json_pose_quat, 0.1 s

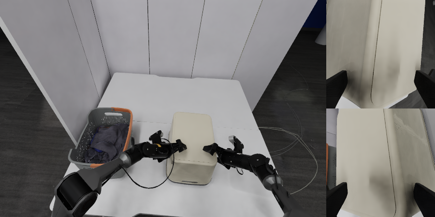R 362 -197 220, 52 55 -65, -11 -71 -69, 100. L 363 -23 218, 43 -63 -65, 8 -69 72, 100. Camera -66 24 938, 70 3 -71, 8 -100 3
{"right": {"position": [0.362, -0.197, 0.220], "rotation": [0.348, -0.896, 0.153, -0.230], "gripper": 0.100}, "left": {"position": [0.363, -0.023, 0.218], "rotation": [0.376, 0.900, 0.121, 0.186], "gripper": 0.100}}

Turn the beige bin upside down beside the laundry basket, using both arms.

{"right": {"position": [0.346, -0.182, 0.215], "rotation": [0.378, -0.897, 0.141, -0.183], "gripper": 0.099}, "left": {"position": [0.351, -0.032, 0.215], "rotation": [0.385, 0.901, 0.112, 0.167]}}
